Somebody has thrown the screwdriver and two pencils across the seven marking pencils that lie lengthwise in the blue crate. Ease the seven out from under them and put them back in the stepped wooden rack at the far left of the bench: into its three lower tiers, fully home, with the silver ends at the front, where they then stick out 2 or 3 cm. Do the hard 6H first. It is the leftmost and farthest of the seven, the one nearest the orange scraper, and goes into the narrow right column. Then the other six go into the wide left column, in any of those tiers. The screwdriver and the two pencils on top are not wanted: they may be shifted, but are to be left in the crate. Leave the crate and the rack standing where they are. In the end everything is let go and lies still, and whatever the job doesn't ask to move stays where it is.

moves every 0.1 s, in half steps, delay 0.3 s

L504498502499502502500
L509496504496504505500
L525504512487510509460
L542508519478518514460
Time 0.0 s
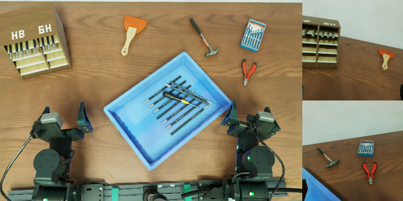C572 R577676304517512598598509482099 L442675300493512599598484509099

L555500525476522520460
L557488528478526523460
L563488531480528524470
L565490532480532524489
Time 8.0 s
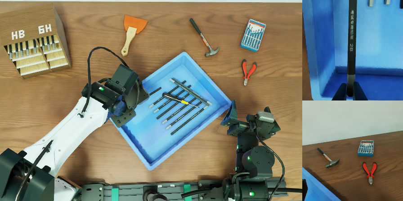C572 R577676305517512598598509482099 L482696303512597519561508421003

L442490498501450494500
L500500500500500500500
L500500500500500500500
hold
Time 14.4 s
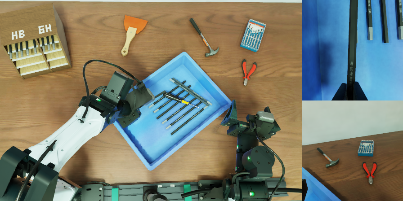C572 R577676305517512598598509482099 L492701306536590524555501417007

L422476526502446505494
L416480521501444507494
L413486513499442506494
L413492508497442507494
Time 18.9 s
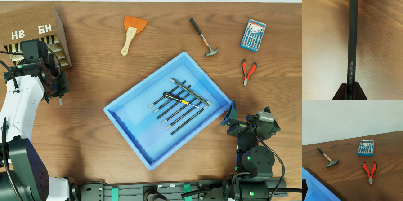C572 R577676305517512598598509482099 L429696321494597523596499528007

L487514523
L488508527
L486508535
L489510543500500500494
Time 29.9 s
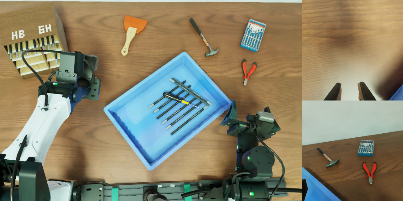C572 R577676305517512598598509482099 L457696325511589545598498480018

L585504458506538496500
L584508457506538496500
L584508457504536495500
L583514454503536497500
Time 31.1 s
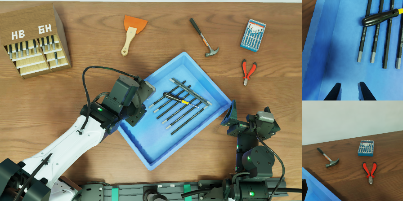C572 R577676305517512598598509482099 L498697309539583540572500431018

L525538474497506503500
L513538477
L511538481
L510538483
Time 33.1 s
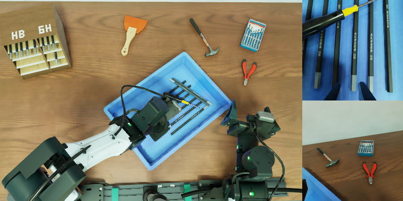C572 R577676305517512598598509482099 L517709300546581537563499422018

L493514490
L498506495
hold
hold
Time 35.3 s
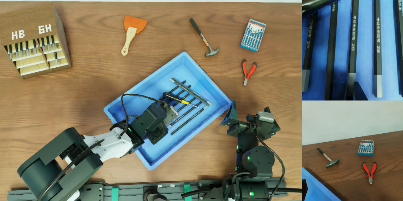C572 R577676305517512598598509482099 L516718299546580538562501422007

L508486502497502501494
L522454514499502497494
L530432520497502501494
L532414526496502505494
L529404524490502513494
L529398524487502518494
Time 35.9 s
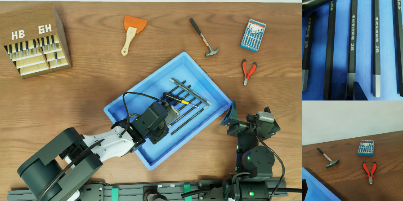C572 R577676305517512598598509482099 L516717299544582535562500422007

L509402509486504520494
L493410497490504517494
L473442483497504512494
L463464481503504503494
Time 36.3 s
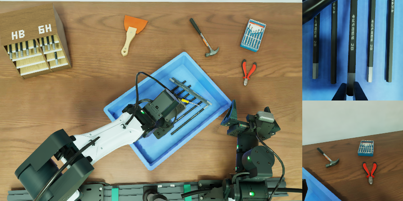C572 R577676305517512598598509482099 L516708298530593522562499422007

L463472481
L452476469505502498494
L451476462505502494494
L446460460510502487494
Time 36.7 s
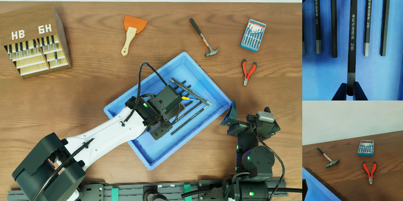C572 R577676305517512598598509482099 L511703294521597514561498421007

L445442462515502482494
L459424479523500473494
L471420491528500467494
L458440505523486473494
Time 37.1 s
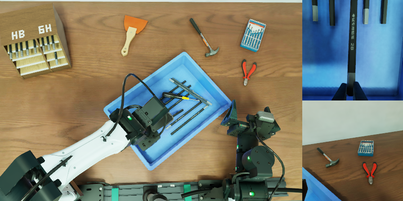C572 R577676305517512598598509482099 L501702286522596515561499421007

L442460515517474481494
L430478519509466489494
L422486517505462494494
L418488515504460495494
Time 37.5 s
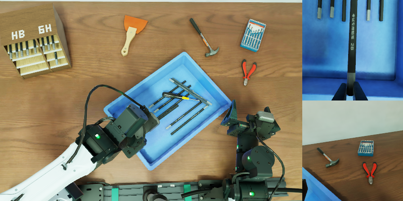C572 R577676305517512598598509482099 L494693283533590528565500424007

L416488516506460496494
L418490515506464496494
L420492512505466498494
L421496510503468497494
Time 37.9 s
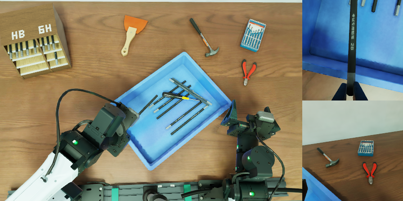C572 R577676305517512598598509482099 L481693285529589535578499438007

L420498512505468498494
L423500511505468498494
L425500510505470498494
L425504510503470499494
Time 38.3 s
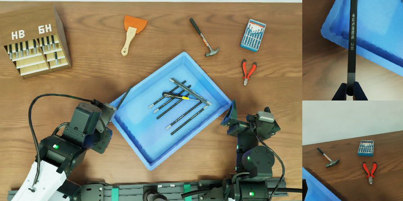C572 R577676305517512598598509482099 L467694288520589541591499458007

L426508508501472498494
L425508510503472499494
L426506512505472498494
L426504512505472498494
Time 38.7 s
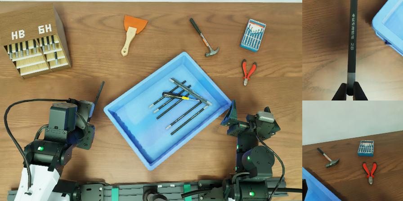C572 R577676305517512598598509482099 L453696289510589544598500479007

L426504512504472500494
L425496521508474502494
L423488524510474502494
L447484520510484502494
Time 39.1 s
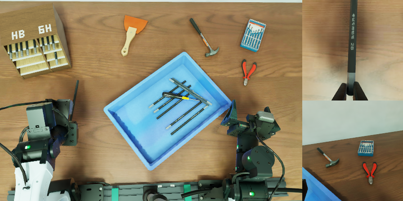C572 R577676305517512598598509482099 L439699291500590544600499501007

L443482520510480502494
L430482523511474505494
L439478523511478505494
L458474525511490505494
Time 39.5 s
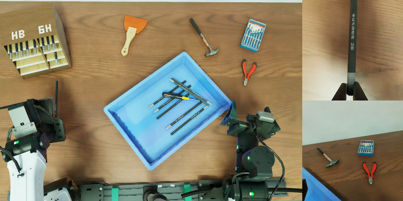C572 R577676305517512598598509482099 L428701292493591542599499517007

L464466530515496505494
L461462533515498507494
L462460535515502507494
L461458537515504507494
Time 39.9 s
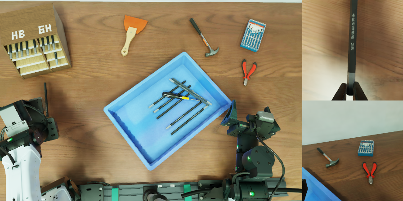C572 R577676305517512598598509482099 L421704292490591540596499527007

L460458539515504507494
L460458539515504507494
L458458538515504507494
L467460533515506507494
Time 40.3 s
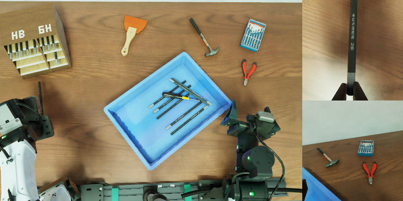C572 R577676305517512598598509482099 L416704293489591540596499529007

L470460532514506508494
L471458531514506508494
L466458531514504508494
L469458530514504508494
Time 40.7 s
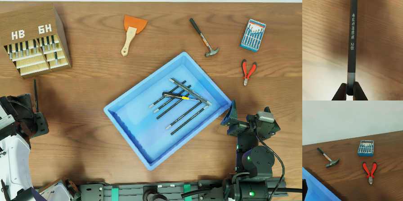C572 R577676305517512598598509482099 L413704295489591540596498529007

L474466528512502508494
L476472524511502505494
L475476521509500504494
L477472522511500505494
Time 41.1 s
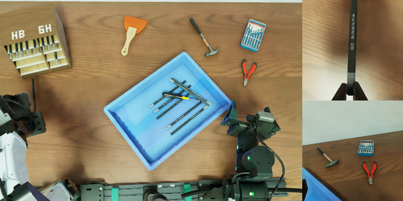C572 R577676305517512598598509482099 L411704296489591540596499529007

L479466526512502508494
L479462526514502508494
L480462524514502508494
L480462524512502508494
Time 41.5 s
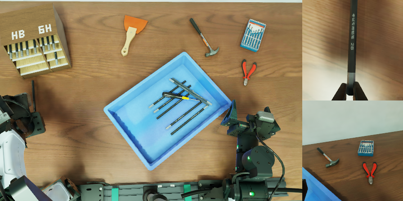C572 R577676305517512598598509482099 L410706296490592538595498530007

L480462524512502508494
L485468519511502505494
L492480512507502503494
L497486507505502502494
L498490505
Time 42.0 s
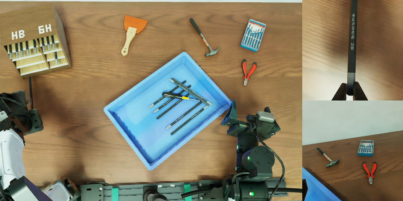C572 R577676305517512598598509482099 L408703298488591541596499530007

L498494504
hold
hold
hold
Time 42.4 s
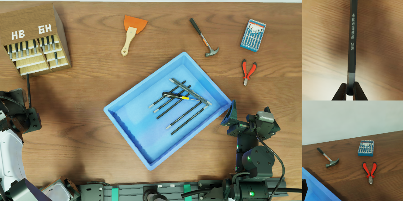C572 R577676305517512598598509482099 L408701299488589543596499529007

L496500509498498499494
L494500519496494498494
L494510523494494495494
L495524520488494492494
L495524520489496495494
L495518524490496498494
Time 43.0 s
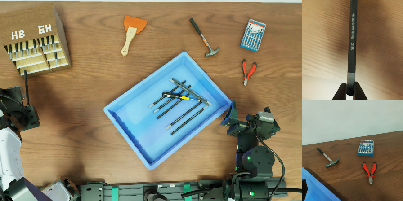C572 R577676305517512598598509482099 L406700301487589544596500529007

L491516533494496499494
L488520541497494501494
L486526546497494503494
L488528550497494503494
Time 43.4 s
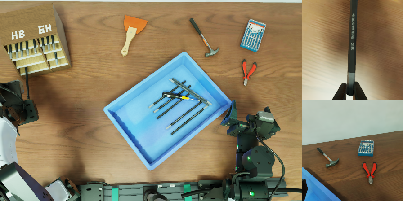C572 R577676305517512598598509482099 L405701306489590542596498529007

L486530555497494503494
L484532554497494503494
L484532554497494503494
L486532555496494500494
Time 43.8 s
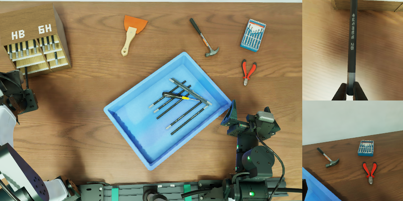C572 R577676305517512598598509482099 L402702315488588545596498528007

L486530555494494499494
L486528555494494499494
L488526545493494501494
L493526534491494500494
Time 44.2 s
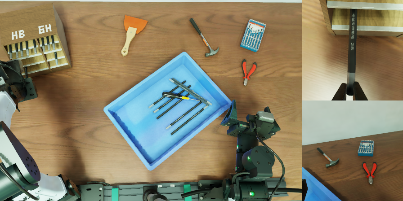C572 R577676305517512598598509482099 L399705326487587547596499528007

L496524523491494500494
L498524514492494498494
L500522504492496498494
L500520500494498499494
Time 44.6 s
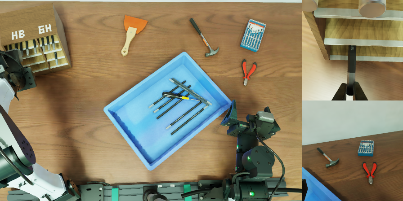C572 R577676305517512598598509482099 L396706335487587547596499529007

L500520500494498499514
L503520499494498499511
L503520499494498499508
L504524495494498499500
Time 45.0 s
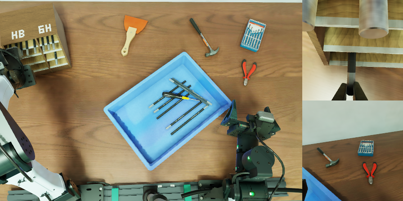C572 R577676305517512598598509482099 L396706336487587547596499529008

L506524496494498499500
L504522495494498499500
L507514485494498499500
L510508478
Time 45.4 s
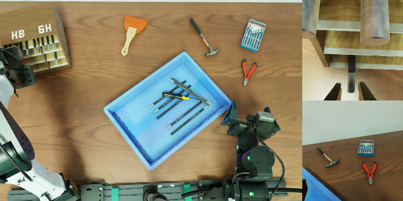C572 R577676305517512598598509482099 L396706337487587547596499529018

L515498463
L520490447
L529472436498502499500
L535460433
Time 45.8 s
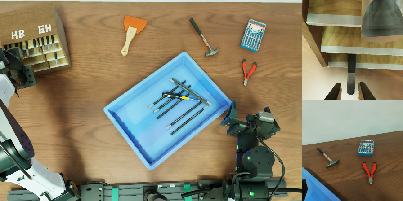C572 R577676305517512598598509482099 L396708336487588545596499529018

L556466440502514501500
L573478450502522501500
L560494464498520499500
L572498467499524497500
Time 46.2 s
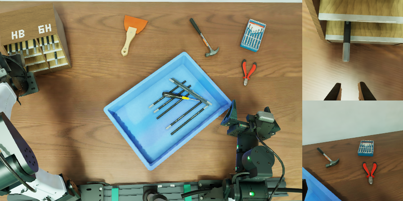C572 R577676305517512598598509482099 L400704328487588545596499529018

L582498465501528498500
L594494464501532498500
L597490465503532497500
L596494463502532496500
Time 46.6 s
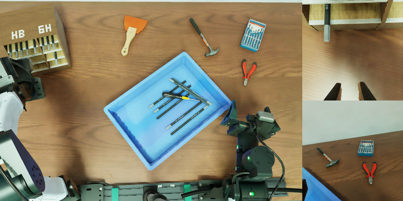C572 R577676305517512598598509482099 L409702324490588546598501520018

L595498460502532496500
L593498461502532496500
L593500459500532496500
L591500460500532496500
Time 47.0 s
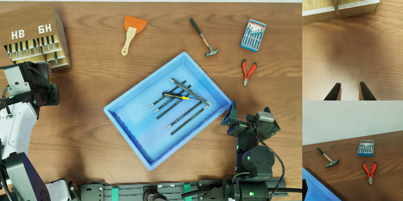C572 R577676305517512598598509482099 L423700321496587549600501505018

L592500458499530497500
L592502456499528497500
L578502459499524497500
L574504459499522497500
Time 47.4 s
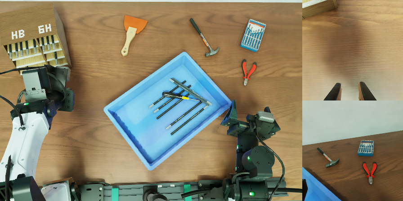C572 R577676305517512598598509482099 L437698317505586551599501489018

L575506457496522498500
L575508457496522498500
L572510458498520499500
L572514458498520499500
